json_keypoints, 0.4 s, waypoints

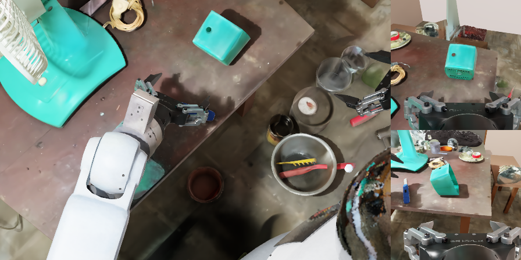R 298 -336 133, 79 20 -58, 27 -96 3, 103. L 478 -79 108, 35 -72 -60, -90 -43 0, 103. Camera 76 201 1218, 27 -20 -94, -60 -80 0
{"right": {"points": [204.0, -360.9, 203.1, 281.7, -277.0, 131.5, 314.9, -395.8, 134.6]}, "left": {"points": [436.8, 7.4, 179.4, 422.7, -106.2, 108.0, 534.0, -52.8, 107.8]}}

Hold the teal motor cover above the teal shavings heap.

{"left": {"points": [485.5, -58.6, 173.3, 455.9, -168.9, 101.4, 573.5, -131.5, 101.5]}}
